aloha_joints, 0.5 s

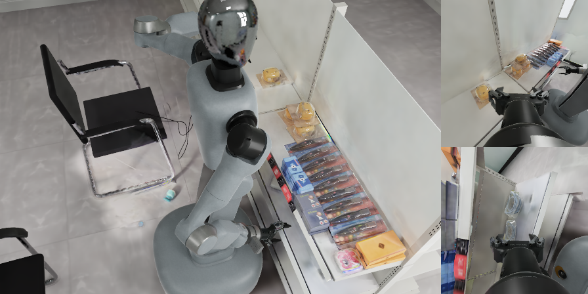R joints -107 70 9 79 100 16 -22, 217 -211 -162, 84 7 -54, -52 -18 -84, 88. L joints 150 -39 -99 -98 -42 2 67, 260 503 212, 53 -52 -67, -70 -72 -1, 102. Camera -308 -945 1432, 19 62 -76, 96 -29 0
[2.615, -0.683, -1.722, -1.707, -0.735, 0.030, 1.168, 1.00, -1.863, 1.229, 0.155, 1.385, 1.743, 0.277, -0.387, 0.87]

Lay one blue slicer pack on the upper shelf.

[2.615, -0.683, -1.722, -1.707, -0.735, 0.030, 1.168, 1.00, -1.701, 1.340, 0.138, 1.252, 1.769, 0.248, -0.331, 0.87]
